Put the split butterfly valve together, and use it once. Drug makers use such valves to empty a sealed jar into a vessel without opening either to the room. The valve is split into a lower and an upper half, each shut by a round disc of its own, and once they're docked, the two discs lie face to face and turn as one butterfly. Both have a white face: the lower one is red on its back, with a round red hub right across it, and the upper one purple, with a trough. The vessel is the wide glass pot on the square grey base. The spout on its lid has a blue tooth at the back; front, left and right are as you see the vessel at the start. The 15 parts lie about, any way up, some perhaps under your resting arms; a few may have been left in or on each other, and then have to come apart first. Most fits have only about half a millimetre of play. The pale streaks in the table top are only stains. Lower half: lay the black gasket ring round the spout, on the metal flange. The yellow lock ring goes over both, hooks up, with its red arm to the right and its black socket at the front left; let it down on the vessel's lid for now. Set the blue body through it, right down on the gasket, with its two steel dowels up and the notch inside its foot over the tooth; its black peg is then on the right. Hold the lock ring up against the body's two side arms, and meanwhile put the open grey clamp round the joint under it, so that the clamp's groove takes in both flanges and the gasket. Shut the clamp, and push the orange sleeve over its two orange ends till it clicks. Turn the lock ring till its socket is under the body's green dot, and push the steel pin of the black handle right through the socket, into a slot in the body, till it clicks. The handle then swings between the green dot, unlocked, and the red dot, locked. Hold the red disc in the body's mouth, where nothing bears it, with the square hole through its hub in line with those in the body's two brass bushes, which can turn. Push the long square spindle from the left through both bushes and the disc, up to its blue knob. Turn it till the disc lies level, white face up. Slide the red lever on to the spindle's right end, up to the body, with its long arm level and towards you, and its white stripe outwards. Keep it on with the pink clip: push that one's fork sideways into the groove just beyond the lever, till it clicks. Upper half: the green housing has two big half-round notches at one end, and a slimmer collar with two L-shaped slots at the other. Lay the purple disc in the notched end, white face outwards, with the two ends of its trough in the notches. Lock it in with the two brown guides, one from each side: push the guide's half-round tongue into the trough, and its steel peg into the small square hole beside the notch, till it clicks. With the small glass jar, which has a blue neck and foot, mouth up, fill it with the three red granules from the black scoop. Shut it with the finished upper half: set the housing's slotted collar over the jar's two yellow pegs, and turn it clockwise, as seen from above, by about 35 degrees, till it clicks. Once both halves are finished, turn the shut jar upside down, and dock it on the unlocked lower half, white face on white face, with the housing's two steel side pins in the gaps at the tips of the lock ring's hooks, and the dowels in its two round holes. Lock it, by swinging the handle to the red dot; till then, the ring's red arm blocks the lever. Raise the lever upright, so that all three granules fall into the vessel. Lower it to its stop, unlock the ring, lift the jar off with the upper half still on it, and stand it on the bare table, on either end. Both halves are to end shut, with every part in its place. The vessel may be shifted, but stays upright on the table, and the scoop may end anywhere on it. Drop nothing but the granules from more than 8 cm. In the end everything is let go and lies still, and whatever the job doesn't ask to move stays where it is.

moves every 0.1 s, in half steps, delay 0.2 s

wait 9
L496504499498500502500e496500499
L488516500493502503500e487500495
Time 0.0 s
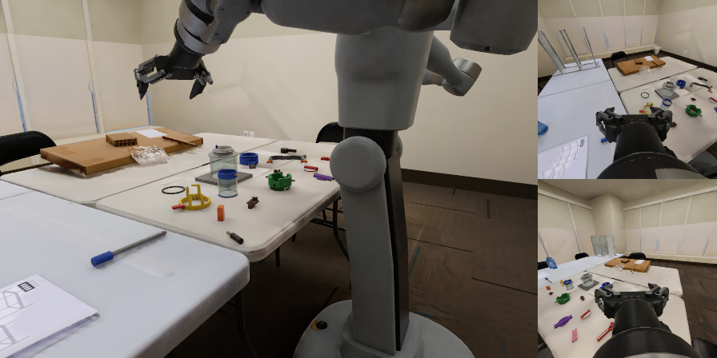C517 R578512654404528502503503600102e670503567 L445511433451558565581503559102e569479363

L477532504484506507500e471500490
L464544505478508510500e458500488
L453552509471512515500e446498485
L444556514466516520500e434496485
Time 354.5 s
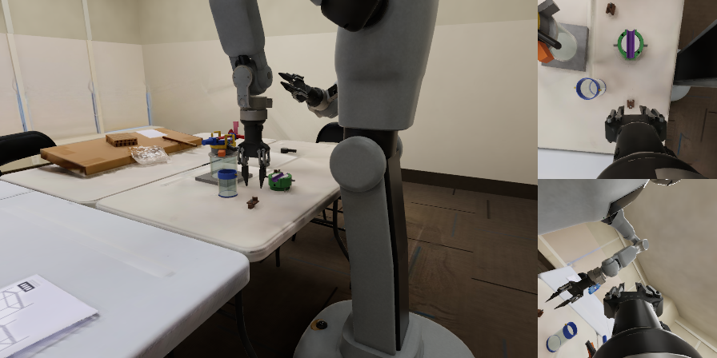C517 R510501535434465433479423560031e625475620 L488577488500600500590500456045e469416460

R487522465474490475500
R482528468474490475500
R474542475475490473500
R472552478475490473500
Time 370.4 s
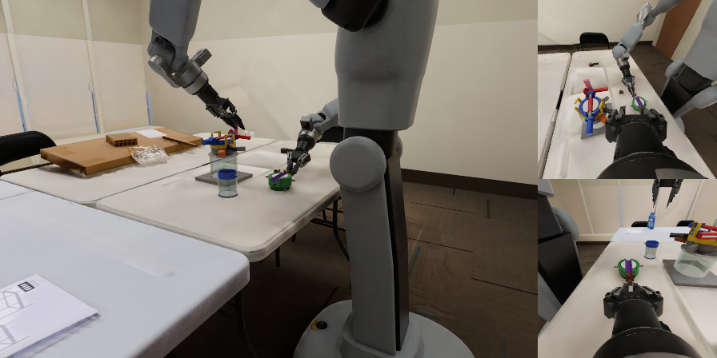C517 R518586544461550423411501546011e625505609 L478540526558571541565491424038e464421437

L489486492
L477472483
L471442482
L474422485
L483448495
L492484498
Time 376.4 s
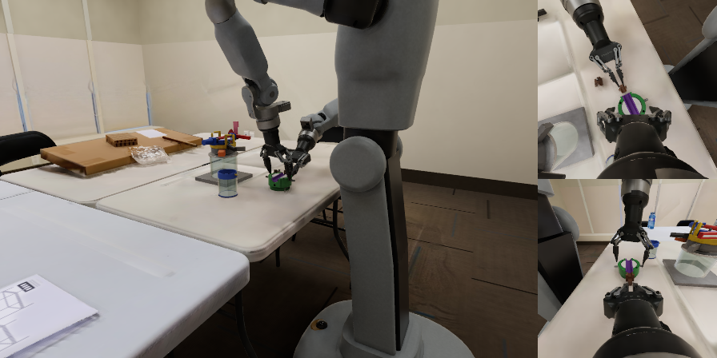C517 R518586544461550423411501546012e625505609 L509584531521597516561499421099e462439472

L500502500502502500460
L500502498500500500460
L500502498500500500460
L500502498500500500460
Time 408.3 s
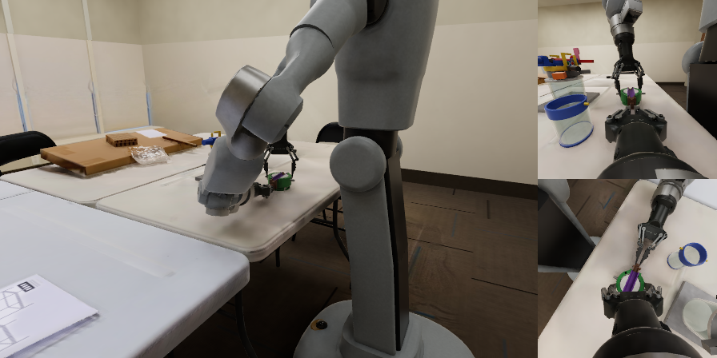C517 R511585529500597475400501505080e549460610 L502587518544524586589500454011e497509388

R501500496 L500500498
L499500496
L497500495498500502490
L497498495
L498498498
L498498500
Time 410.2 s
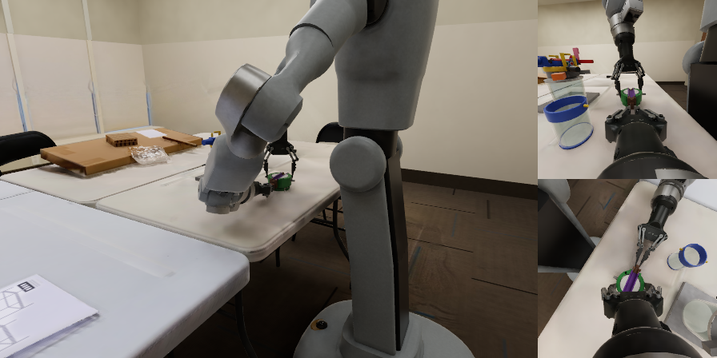C517 R511585529500597475400501504080e549460610 L502586519544525586589500454011e497509387

L504498509
L504498509e510510502
L503498507e510510502
L501498504
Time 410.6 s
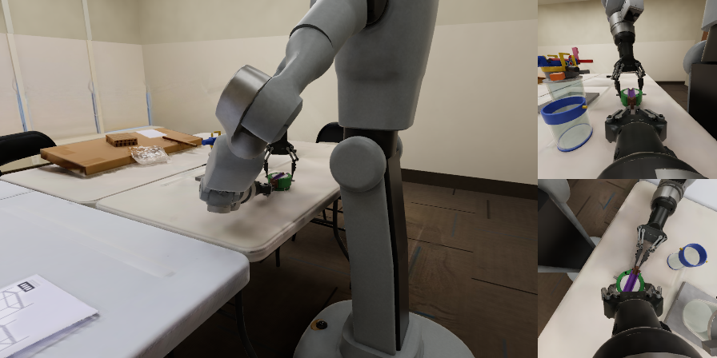C517 R511585529500597475400501505080e550460610 L503586520544526586589500454011e497509388

L502498502
L502498502
L501498504
L501498504
L502498502
L502498502
L501498504
L501498504
L502498502
R500500500500500500520 L502498502500500498521
R500500500500500500520 L502498502500500498521
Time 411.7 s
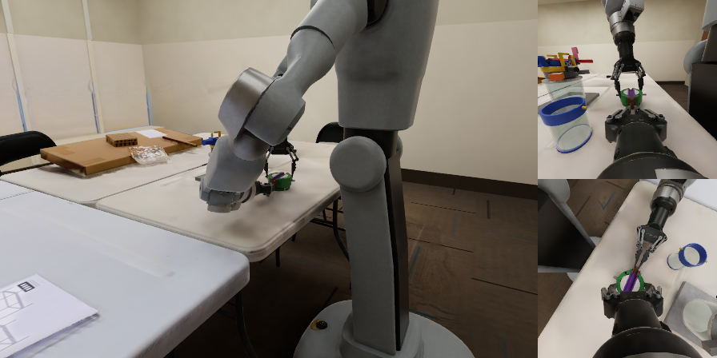C517 R511585529500597475400501505080e550460610 L503586520544526586589500454011e498510388

R500500500500500500518 L502500502500500500518
R500500500500500500506 L500500500500500500506
L500500502
hold
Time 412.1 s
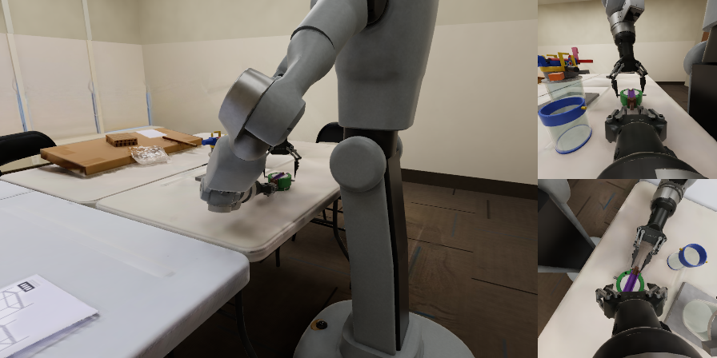C517 R511585529500597474400501504098e550460610 L503586520544525586589500455031e498510388

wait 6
R501490504 L497498493
R500478508 L496496489
R498470512 L493498484
R496470511e499450496 L495498485
R498474508e494448491 L494498487
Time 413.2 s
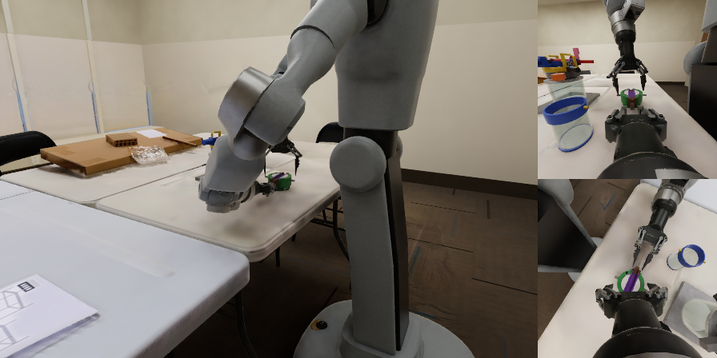C517 R511583529500597474400501504099e550458611 L502586519544525586589500455031e498510387

R497478514501504504460 L491496482
R500480510499508504460 L490494476
R502480511499508504460e515468505 L489494473
R498478510499508506462e512460500 L489494473500500502500
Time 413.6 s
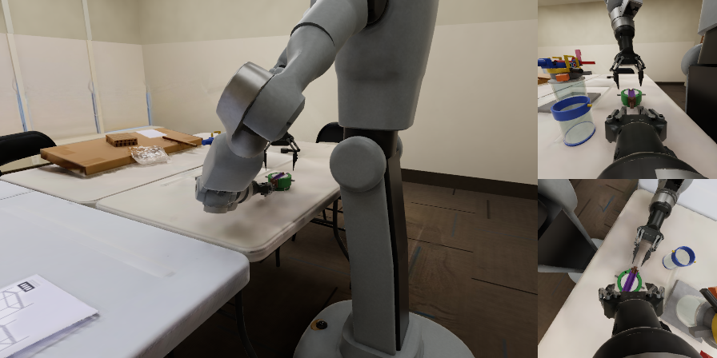C517 R511578530498596474400500506079e551450610 L501585516544525586589500455031e498508386

R500480512499506506474 L487494473
R502484509499506504486 L492494480
R501484515494518509500 L498498491
R502482521491528517500e561486530 L501500496
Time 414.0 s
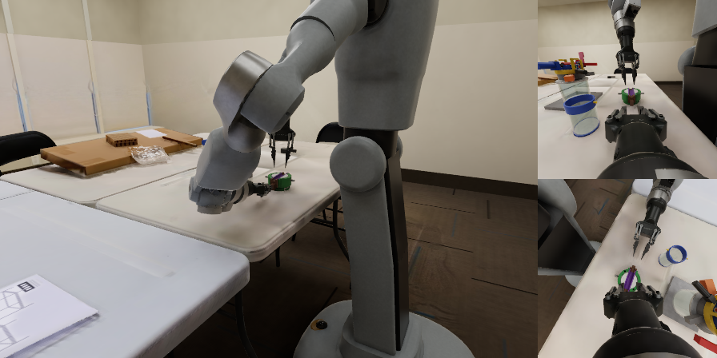C517 R511574532494596473401497511034e555446612 L498583511544526586589501455031e497505384

R509486526491530517500e564484527
R515490529493524513500 Le513508496
R511494527494522511500 Le515510497
R509496526494520511500
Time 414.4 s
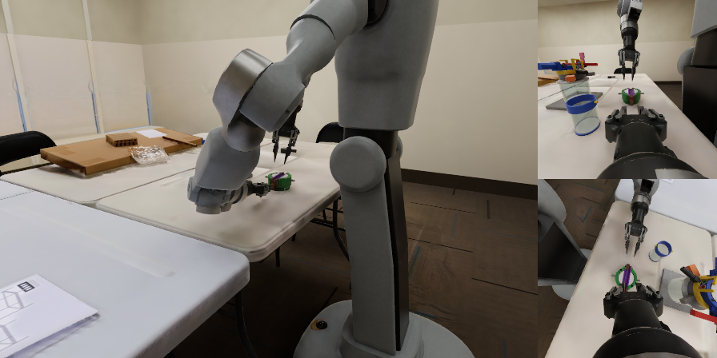C517 R511571535478593470405487529032e566444617 L498583510544526586589501454031e497504383

R511498525494518509500e546494513
R513498529494518509500e543490510
R509498528497514507500 L502502498
R509500528497514507500
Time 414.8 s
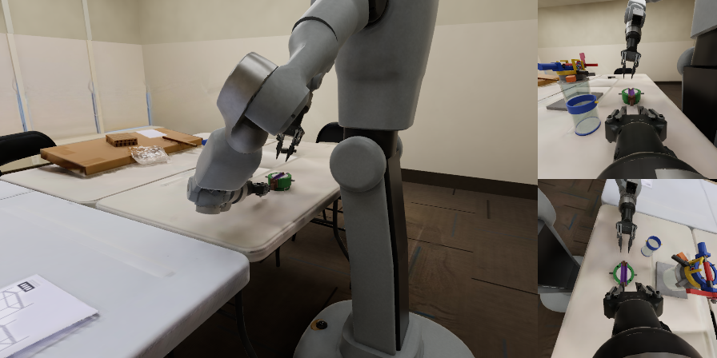C517 R512570540467589470411481543032e577445621 L498583510544525586589501455031e499505383

R506500530496516509500
R510502531495516507500
R511502529495516507500
R507502526497512507500 Le511508498
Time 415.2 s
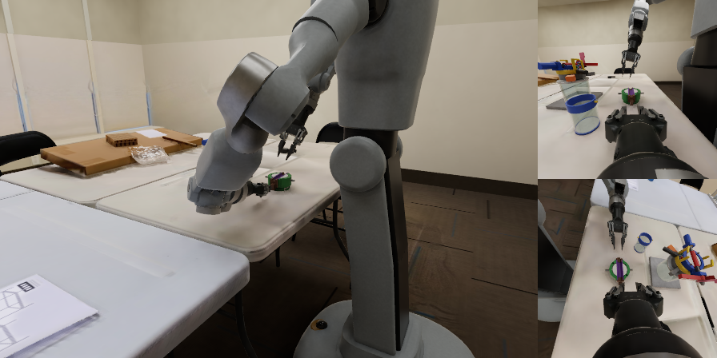C517 R513570546458586471418477552032e587446623 L498583510544526586589501455031e499505383

R510504524495512505500e538504503 Le513510498
R509504528495512505500e540504502
R508502534497514507500
R508502534497514507500
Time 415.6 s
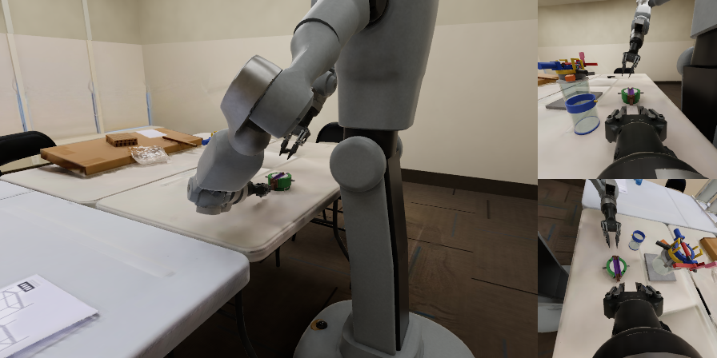C517 R514570550452583472423476559032e596448624 L498583510544526586589500455031e500506383

R508504530497514506500
R505502525499510506500
R506502524497510506500
R509504528497512506500
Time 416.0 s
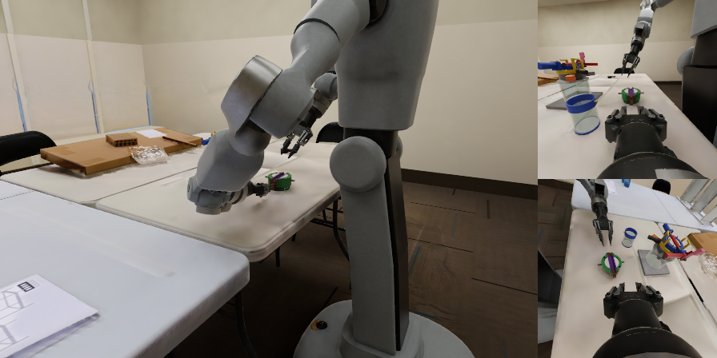C517 R515570556445580474430473566032e605450625 L498583510544526586589501455031e501506383

R508506534497512506500
R508506534497512506500 Le510508500
R507506536497512506500 Le512510500
R508506534497512506500
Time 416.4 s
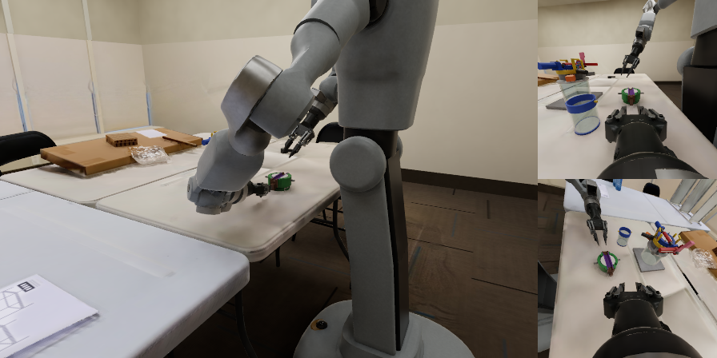C517 R517570561440577476436472572032e612452624 L498583510544526586589501454031e501507383

R503504525499508504500
R504504523499508504500
R507504528499510506500
R510508534497512506500
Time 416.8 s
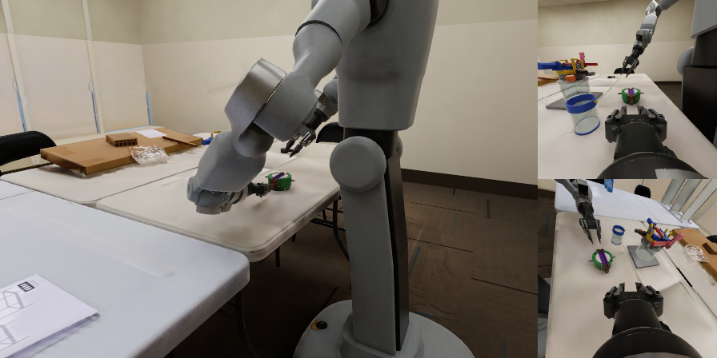C517 R517571566436574479442472576032e619453623 L498583510544526586589501455031e502508382

R510508534497512506500
R510508534497512506500
R512508533497512504500
R508508530499510504500
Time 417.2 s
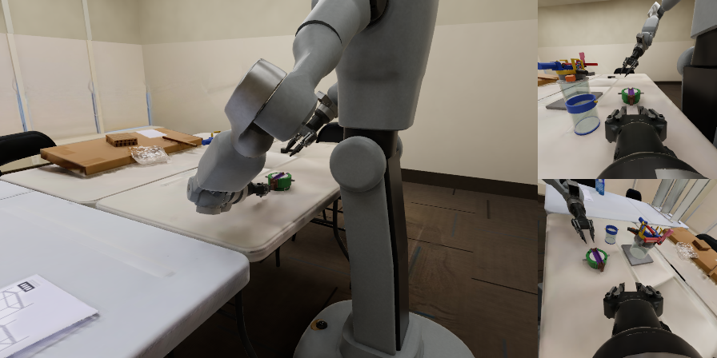C517 R518571571431570482449471581032e625455621 L498583510544526586589501455031e502508382

R506506530499508504500 Le510508500
R510508531497510504500 Le512510500
R510508533497512506500
R510508534497510506500
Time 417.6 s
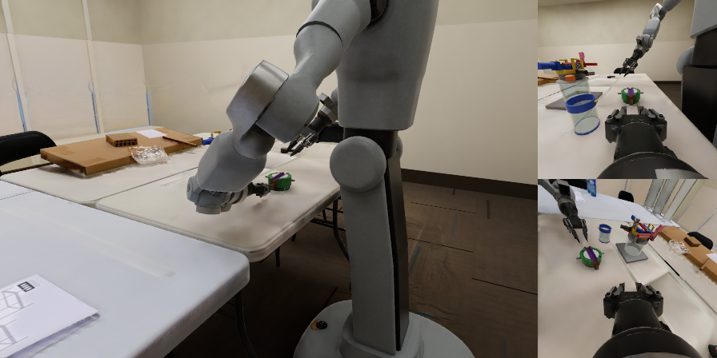C517 R519572576428568485455471584032e630457620 L498583510544526586589500454031e503508382

R512510535497510504500
R512510535497512504500
R510508533497510506500
R512510533497510506500
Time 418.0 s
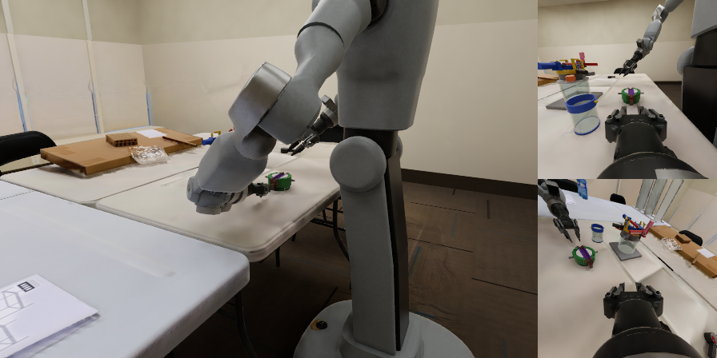C517 R521573582424564488462471588032e634458618 L498583510544526586589501455031e504509382

R512510535499510504500
R512510533499510504500
R512510533497512504500
R514512533497512504500
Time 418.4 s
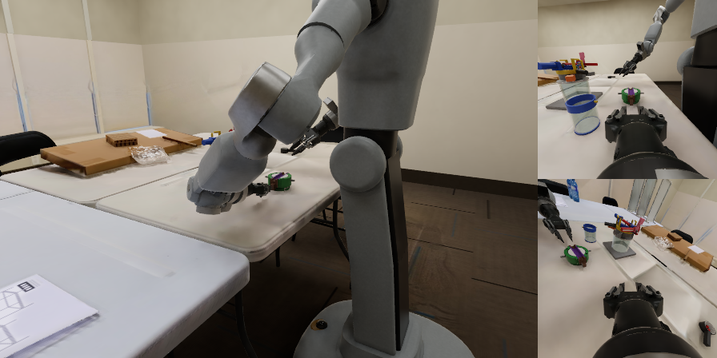C517 R522574588421561492469471590032e637459617 L498583510544526586589501455031e504509382

R512510533497510506500 Le510508500
R512510535497510504500 Le512508500
R509510526500508502500
R508506524499508504500
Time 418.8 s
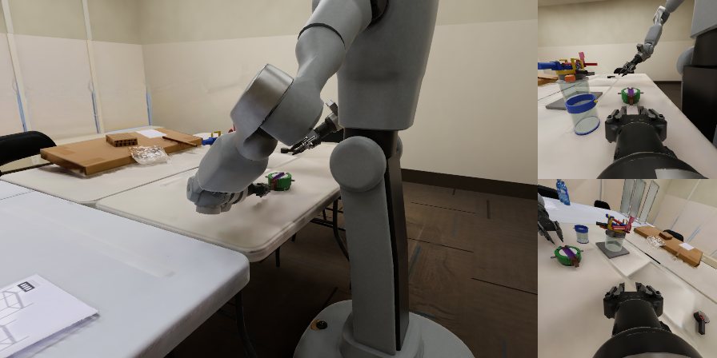C517 R523575594418558496476473593032e637460617 L498583510544526586589500454031e504509382

R509508526497508504500e505504497
R512510533497510504500
R512508533497510504500
R512508533497510504500
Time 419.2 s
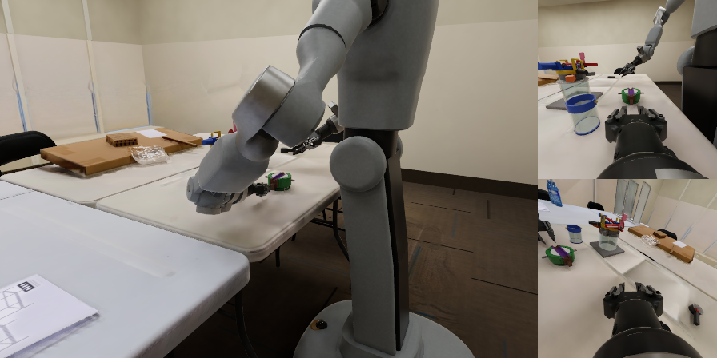C517 R524576598417555500482473595032e637460617 L498583510544526586589501455031e505510382

R510508534499510506500
R512510535499510504500
R510510524500506502500
R508506524499506504500
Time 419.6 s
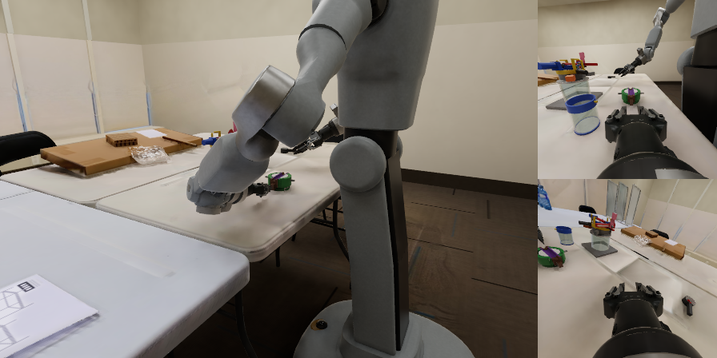C517 R526577604415552504490475596032e637461617 L498583510544526586589501455031e505510382

R509508528497508504500
R512510533497510504500 Le510508500
R510508533499510504500 Le510508500
R510508531497510504500
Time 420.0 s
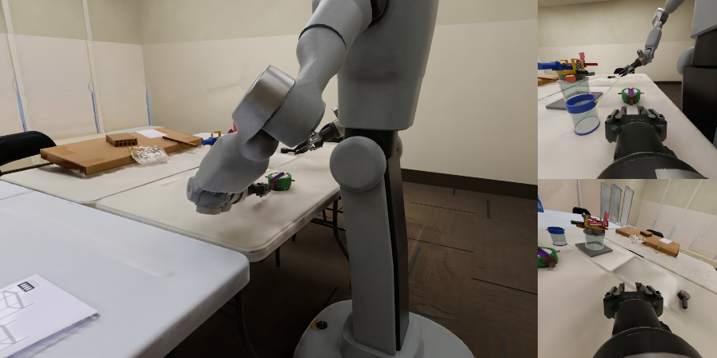C517 R527578609413549508495476597032e635461618 L498583510544526586589501454031e505510382

R508508532497510504500
R510508533499508504500
R508506524499506504500
R510506524499508504500
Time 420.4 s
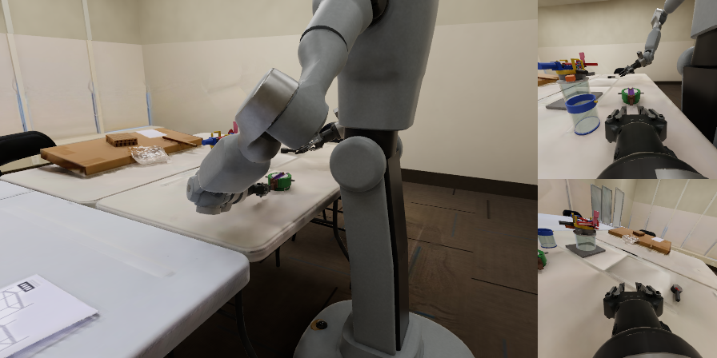C517 R528579615412547513503478598032e633462619 L498583510544526586589501455031e506511382

R509506528497508504500e502512498
R510508531497508504500e505512497
R512506535499510506500
R512508533499510504500
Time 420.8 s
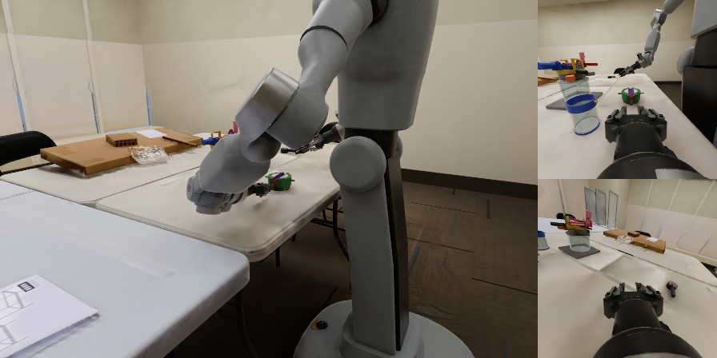C517 R529579620412544516508480598032e631463619 L498583510544526586589501455031e506511382

R510510531497510504500
R508506532497510506500
R506506522500506502500e509512496
R508506522500506502500e513514494 Le510508502
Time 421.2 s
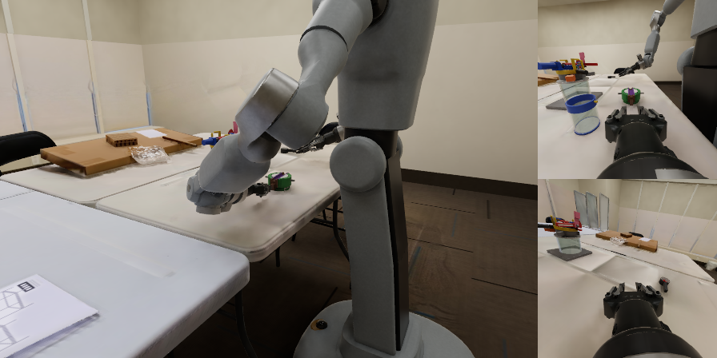C517 R531580626411541522516483597032e630465620 L498583510544526586589501455031e507511382

R511506529497510506500 Le510508502
R512508533497510506500
R508508530499510504500
R510506531499510504500
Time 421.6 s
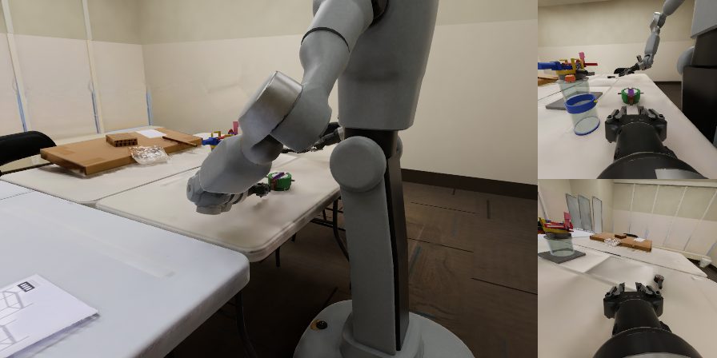C517 R532581631411538526522485596032e631467619 L498583510544526586589500455031e508512383

R512506533497510506500
R514506533497510506500
R514506533499510504500
R514506531497510504500
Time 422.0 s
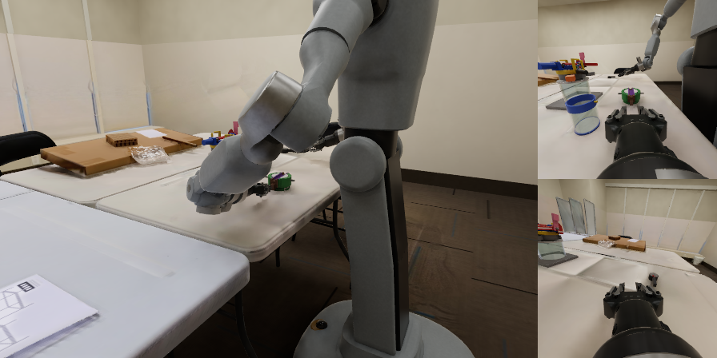C517 R533582636412535531529488595032e633471618 L498583510544526586589501455031e508512383

R514506533497512506500
R514506533499512506500
R515506529497510504500
R511506525497508504500
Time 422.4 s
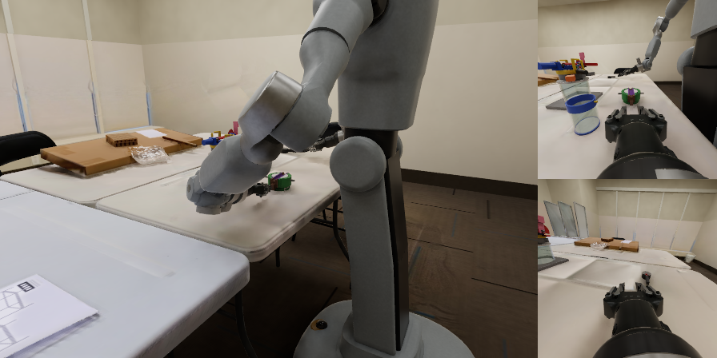C517 R534582642413532537536491593032e637475615 L498583510544526586589501455031e508512383

R508504524499508504500
R507506516499506504500
R506504513497504504500
R509504516498506502500
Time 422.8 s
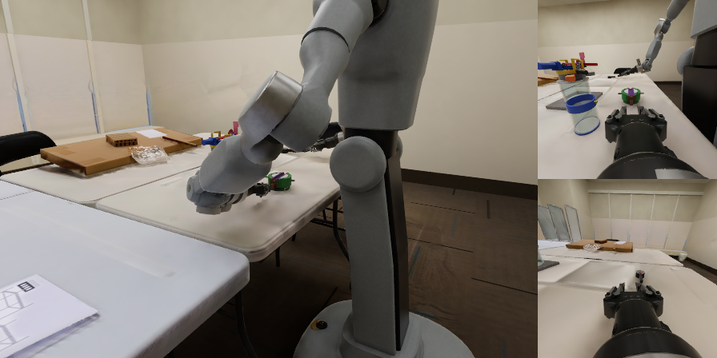C517 R536583647414530541541494591032e640479613 L498583510544526586589501455031e508512383

R509502518500506502500
R505502515500506502500 Le508508502
R505504515500506502500 Le510508502
R506502513500504502500
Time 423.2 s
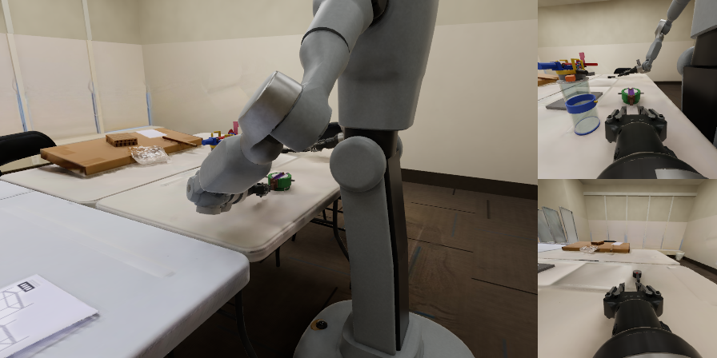C517 R537583649415529544545496589032e642481612 L498583510544526586589501454031e508512383

R506502513498504502500
R506502511498504502500
R504502511500504502500
R504504511
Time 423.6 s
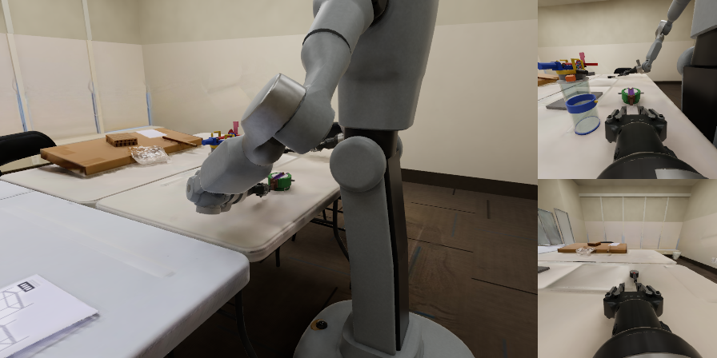C517 R537583652416528546547498588032e642482611 L498583510544526586589501455031e509513383

R504504511500504502500
R506502511
R506504509498504502500
R506502511
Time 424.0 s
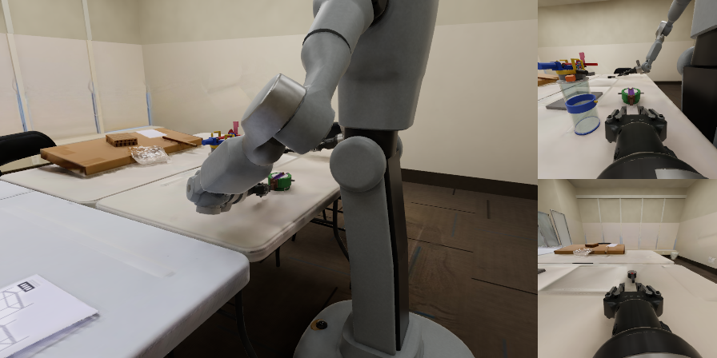C517 R537584654417527548549499587032e643484610 L498583510544526586589501455031e509513383

R504502509500504502500
R504502511e513516486
R503502507500504502500
R505502505
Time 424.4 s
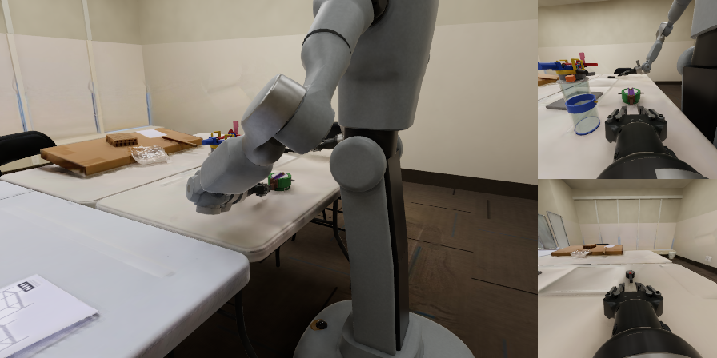C517 R538584655417527549551501586032e644485609 L498583510544526586589501455031e509513383

R504504503
R504502503
R502500502
hold
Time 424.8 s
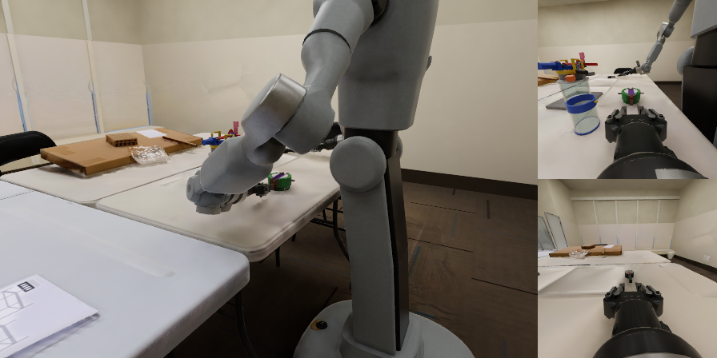C517 R538584656418526551553501585032e645487608 L498583510544526586589501455031e509513383

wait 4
R485504513
R471508523500498498500
R466506526
R480502519
R483504513e502524488
R484506511e505526485
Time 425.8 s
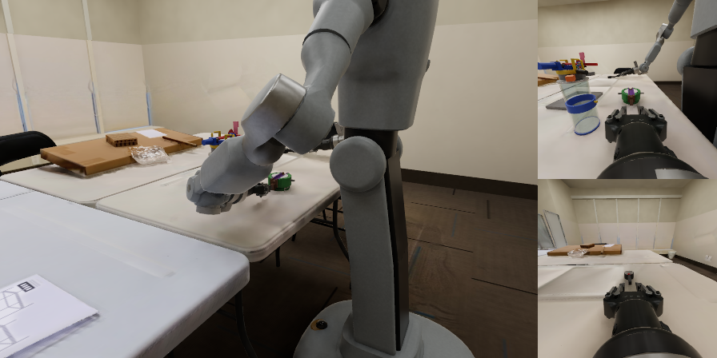C517 R534585659418527550552501585032e644490607 L498583510544526586589501455031e509513383

R488506512
R490506508
R489504506
R486502508
